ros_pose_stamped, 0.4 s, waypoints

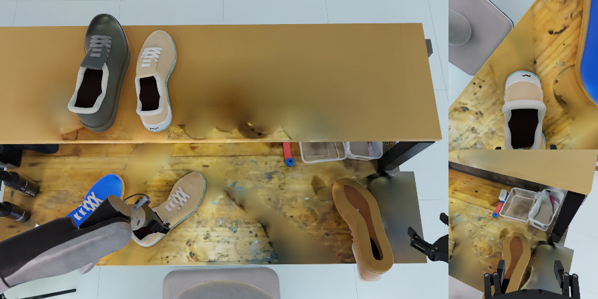R 249 -433 274, 75 30 -58, 37 -93 0, 69. L 306 160 107, 18 -19 -96, 74 68 0, 69. Camera 151 -7 1118, 31 -1 -95, -1 -100 0
right_pose: {position: {x: 0.2488, y: -0.4330, z: 0.2744}, orientation: {x: -0.874, y: -0.166, z: -0.448, w: 0.087}}
right_gripper: {position: 0.0694}
left_pose: {position: {x: 0.3065, y: 0.1598, z: 0.1072}, orientation: {x: 0.399, y: 0.907, z: -0.053, w: 0.123}}
left_gripper: {position: 0.0689}

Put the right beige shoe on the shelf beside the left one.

left_pose: {position: {x: 0.3055, y: 0.1615, z: 0.0611}, orientation: {x: 0.396, y: 0.909, z: -0.052, w: 0.121}}
left_gripper: {position: 0.0694}
